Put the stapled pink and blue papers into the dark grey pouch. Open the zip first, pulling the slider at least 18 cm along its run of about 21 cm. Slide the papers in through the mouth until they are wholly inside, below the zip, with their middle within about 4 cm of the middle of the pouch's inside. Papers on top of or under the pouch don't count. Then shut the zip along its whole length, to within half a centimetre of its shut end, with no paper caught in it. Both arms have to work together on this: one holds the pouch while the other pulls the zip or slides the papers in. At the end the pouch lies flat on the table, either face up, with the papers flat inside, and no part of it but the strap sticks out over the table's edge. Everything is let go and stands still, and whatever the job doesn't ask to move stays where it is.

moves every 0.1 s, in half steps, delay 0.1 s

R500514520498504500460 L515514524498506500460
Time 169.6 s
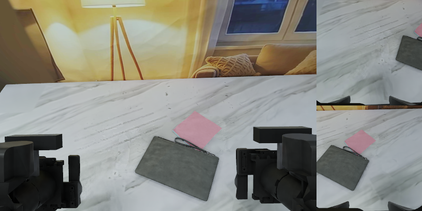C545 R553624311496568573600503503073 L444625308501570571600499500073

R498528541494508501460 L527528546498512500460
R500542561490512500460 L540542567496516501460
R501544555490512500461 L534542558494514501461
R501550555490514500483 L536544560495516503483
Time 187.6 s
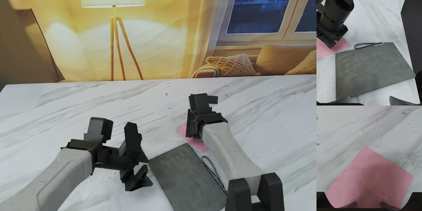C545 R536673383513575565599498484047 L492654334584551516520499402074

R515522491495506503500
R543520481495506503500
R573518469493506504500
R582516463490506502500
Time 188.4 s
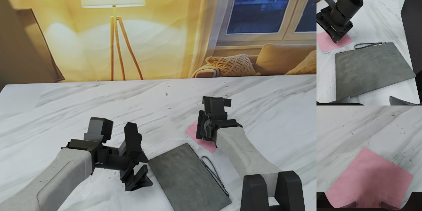C545 R546673381510572569599502483047 L492654334584551516520499402074

R600518431485500497500
R586516432483498497500
R591516425483496497500
R593516422483496497500
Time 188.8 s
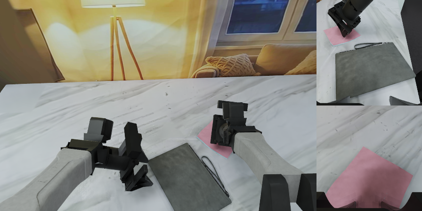C545 R558673376509572569599502485047 L492654334584551516520499402074

R580516423483496497500
R584516418483496497500
R583514414485496499500
R573514414485496499500
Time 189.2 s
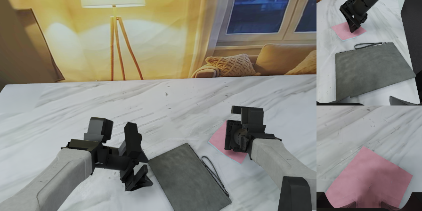C545 R568673369507572569599502488047 L492654334584551516520499402074

R576514409484498499500
R575514407484496499500
R566514409484496499500
R566514403484496499500
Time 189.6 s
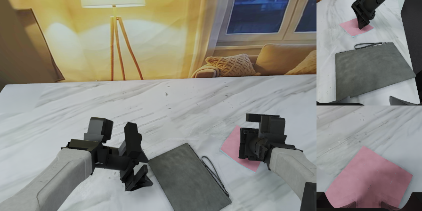C545 R578673361505572569600502492047 L492654334584551516520499402074

R566514399485496499500
R560512400485496499500
R561512396486496501500
R559512395486496501500
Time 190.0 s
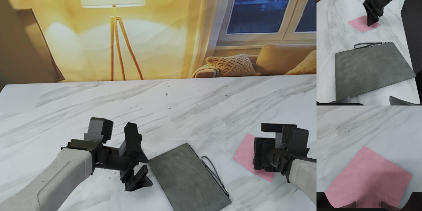C545 R587673352503572569600501495047 L492654334584551516520499402074

R553512396486496501500
R537512417486498501500 L517504505
R519510441486500501500 L535508509
R506486456486500501500 L546512517
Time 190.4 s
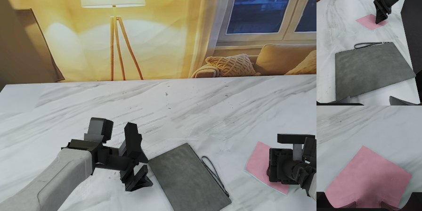C545 R594673343502572569600501497047 L492654334584551516520498402074

R502460459486502501500 L558510525
R494442460486502503500 L560504535508498498500
R488424470488504502500 L557500542510496500500
R465420491494496499471 L554498546510494500500
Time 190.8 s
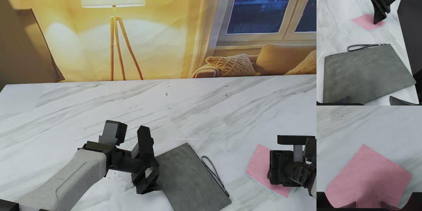C545 R593673339500576565600502498047 L501659333585551511516494401074

R444420507500488498471 L552498545511492502500
R449432508504488497482 L536496540511492502500
R440446508502488498500 L534496536511492502500
R439452510504488497500 L534496538508492500500
